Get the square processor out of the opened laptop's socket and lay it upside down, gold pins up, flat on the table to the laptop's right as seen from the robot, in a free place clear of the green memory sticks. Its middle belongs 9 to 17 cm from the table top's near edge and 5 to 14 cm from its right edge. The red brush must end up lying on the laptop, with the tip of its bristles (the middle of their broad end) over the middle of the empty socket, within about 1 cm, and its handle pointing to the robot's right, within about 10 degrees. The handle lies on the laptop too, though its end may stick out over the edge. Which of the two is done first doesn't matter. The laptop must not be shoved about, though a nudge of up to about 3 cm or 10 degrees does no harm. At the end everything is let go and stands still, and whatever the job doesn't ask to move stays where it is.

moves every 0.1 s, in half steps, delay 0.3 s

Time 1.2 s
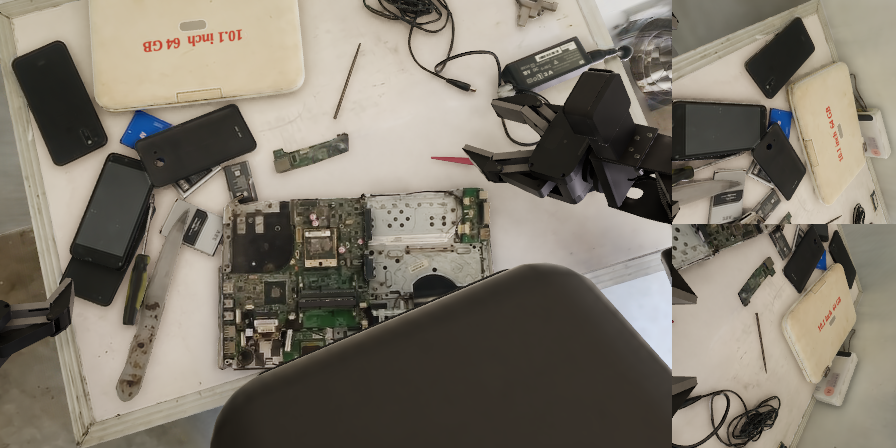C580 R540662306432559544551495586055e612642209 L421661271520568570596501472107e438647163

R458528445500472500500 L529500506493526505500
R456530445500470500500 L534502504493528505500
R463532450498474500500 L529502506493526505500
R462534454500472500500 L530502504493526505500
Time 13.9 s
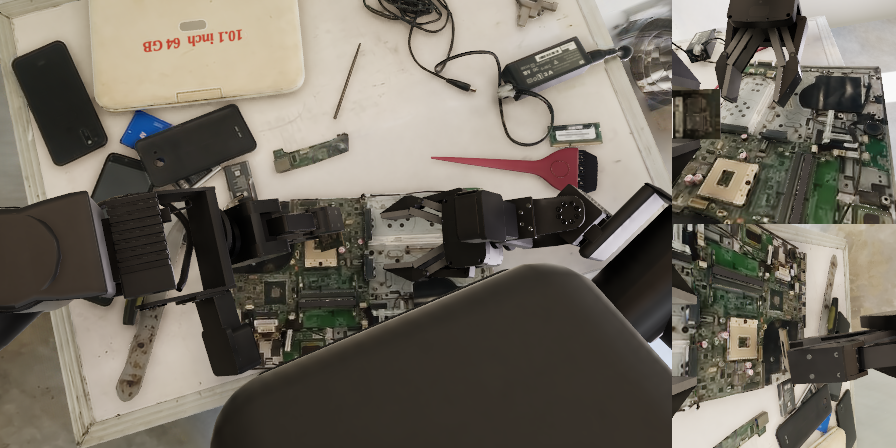C580 R515675278415553495491495599055e623639222 L499666282575561525438578492037e400613212

R488442528492486531500 L498484500505494462500
R485448524492486529500 L496486499504492466500
R489468516497492518500 L496494499502494480500
R482476509494490519500 L498492500504496478500
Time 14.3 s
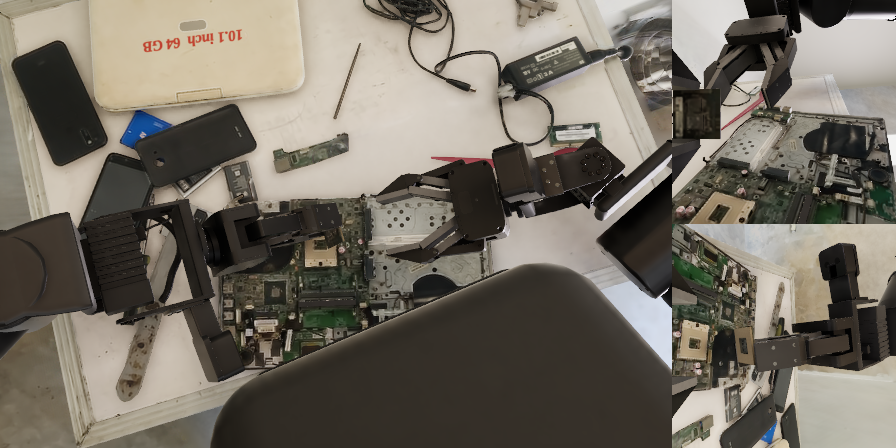C580 R514663282407532480479500598055e620642227 L499661282588536531463593495037e400615207

R476476499491486525500 L499484504506496471500
R479484504494492519500 L500492502502496478500
R480492500497494514500 L502494500503498484500
R480496496496494511500 L504492501503498486500
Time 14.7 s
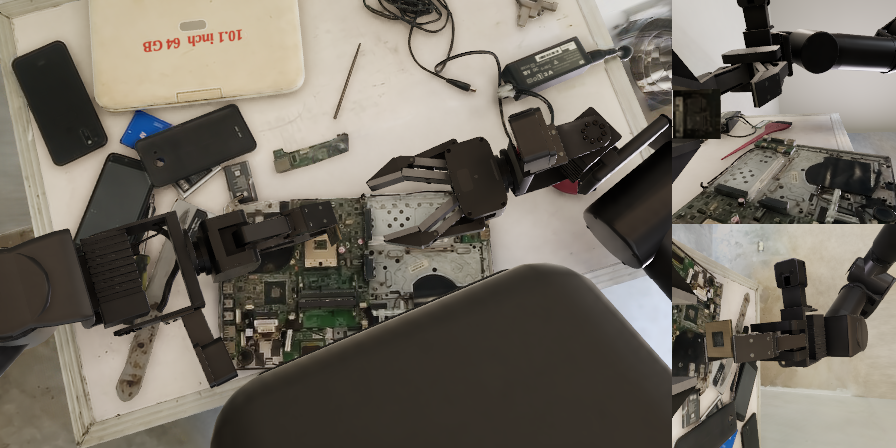C580 R510657283406516470470501595055e615646231 L499659282592518535482598497037e400617204

R482496497496494511500 L502494502502498488500
R486496497498496510500 L502494502502498490500
R488498498498498508500 L502496502502498492500
R488496498497498507500 L502494502502498492500
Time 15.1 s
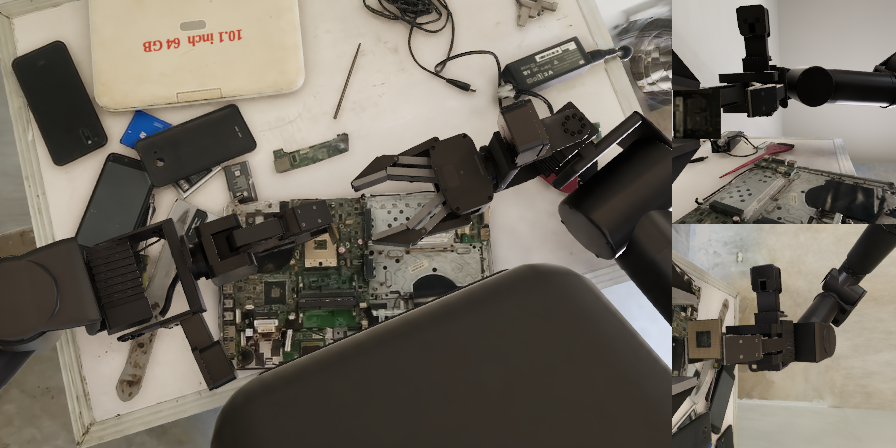C580 R507657282407507465465500594055e610649233 L499657282593508537492600498037e401619203

R488496498497496507500 L502494502502498492500
R488496498498496508500 L502494502502498492500
R492498500499498506500 L502496502501500494500
R496498501
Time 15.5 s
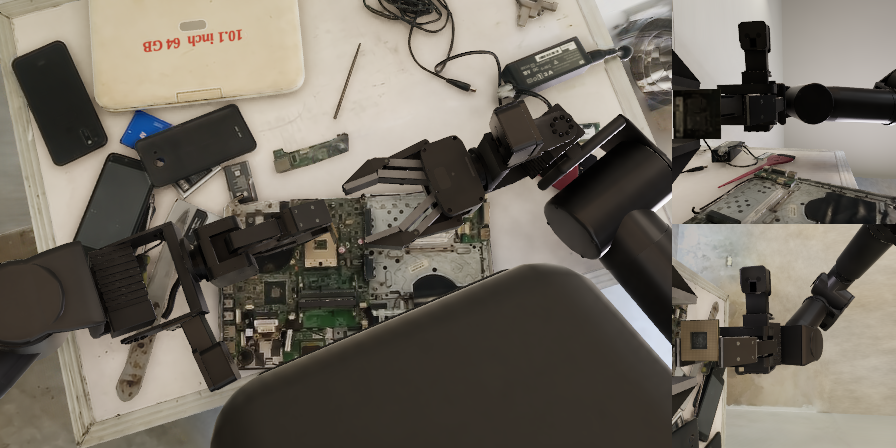C580 R505656281407503463463500593055e608650234 L499657282593503538497600499037e401620203

Le505510497
L502496500e505508497
L504498501
hold
